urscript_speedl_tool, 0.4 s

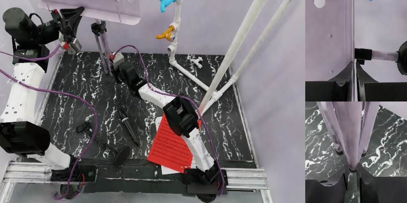R -188 743 590, -65 27 71, 74 2 67, 13. L -238 377 563, 87 -10 48, 10 99 3, 3. Camera 878, 2 87 49, 100 -3 0

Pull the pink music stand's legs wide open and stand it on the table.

speedl(in_tool([-0.058, 0.008, -0.110, -0.01, -0.50, 0.00]), a=5) # right
rq_move(255) # right
speedl(in_tool([-0.001, 0.001, -0.001, -0.02, 0.01, 0.00]), a=5) # left
rq_move(255) # left
